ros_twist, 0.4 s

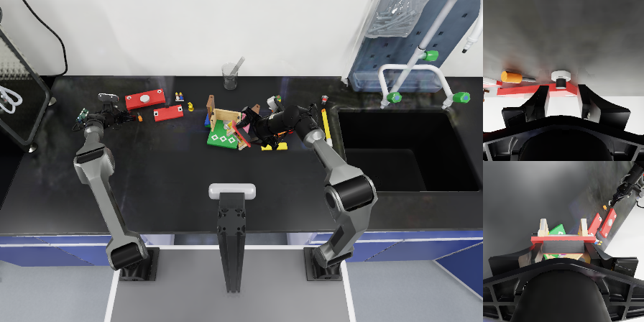R 368 -52 240, 30 59 -75, 44 62 66, 58. L 620 466 32, 76 -12 -64, 14 99 -1, 38. Camera -199 -12 1038, 50 -2 -87, -1 -100 2

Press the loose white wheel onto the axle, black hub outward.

right_twist: {linear: {x: 0.000, y: 0.000, z: 0.000}, angular: {x: 0.00, y: 0.00, z: 0.00}}
right_gripper: {position: 0.017}
left_twist: {linear: {x: -0.005, y: 0.012, z: -0.002}, angular: {x: 0.02, y: 0.01, z: 0.01}}
left_gripper: {position: 0.000}
